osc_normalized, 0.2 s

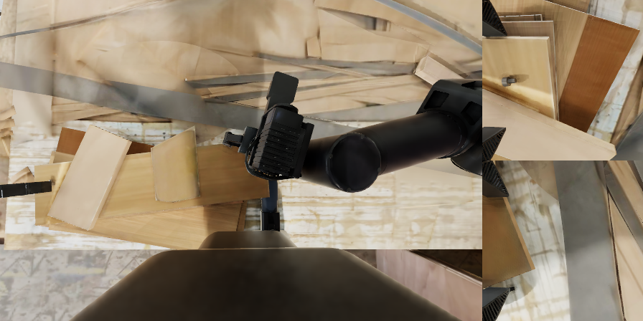R 200 -20 76, 5 9 -99, -29 -95 -10, 103. L 99 509 96, 4 -49 -87, 9 -87 49, 103. Camera 146 14 561, 5 -2 -100, 0 -100 2

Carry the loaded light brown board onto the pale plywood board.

[-0.020, 0.156, -0.050, 0.014, -0.001, -0.006, -1.00, -0.015, 0.159, -0.055, 0.005, -0.001, -0.001, -0.99]
